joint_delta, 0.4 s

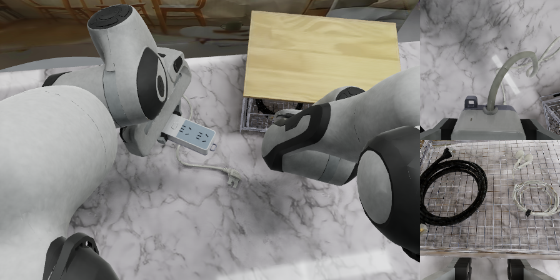R joints 0 25 1 -140 21 186 36, 539 -246 90, 36 -2 -93, -17 -98 -5, 32. L joints -9 6 -3 -129 -17 129 -16, 495 87 231, -13 -22 -97, 87 -49 -1, 48. Camera 87 40 960, 45 -4 -89, -9 -100 0

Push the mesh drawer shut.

R496496501499501498498500 L501488498488493503507458
